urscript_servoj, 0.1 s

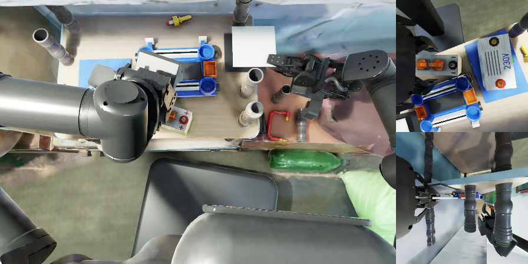R joints -43 -35 56 -44 76 -61 -53, 494 -142 40, 27 96 0, 0 0 100, 5. L joints -89 49 -104 -143 -159 -75 56, 319 156 76, 0 0 -100, 96 -29 0, 75. Camera 168 55 730, 16 1 -99, 5 -100 0
servoj([-0.7547, -0.6178, 0.9764, -0.7722, 1.3326, -1.0706, -0.9201]) # right
rq_move(243) # right
servoj([-1.5569, 0.8625, -1.8184, -2.4935, -2.7689, -1.3094, 0.9848]) # left
rq_move(72) # left

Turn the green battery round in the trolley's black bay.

rq_move(255) # right
servoj([-1.5428, 0.8539, -1.8257, -2.4830, -2.7763, -1.3084, 0.9722]) # left
rq_move(70) # left
